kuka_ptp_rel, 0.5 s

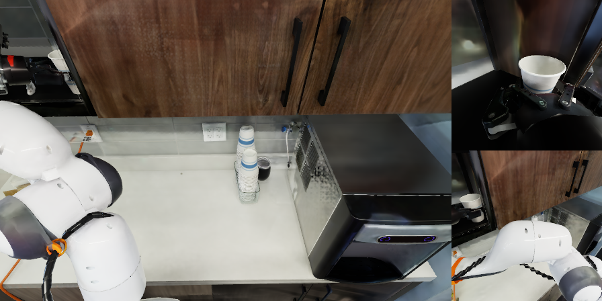R joints 5 20 57 -72 -94 65 -91, 581 212 718, 53 -81 -25, -84 -55 1, 89. Camera -125 -215 1043, 72 -2 -69, -3 -100 -1

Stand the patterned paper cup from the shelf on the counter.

PTP_REL {A1 0.46, A2 0.53, A3 -0.10, A4 0.85, A5 -0.36, A6 -0.18, A7 -0.40}
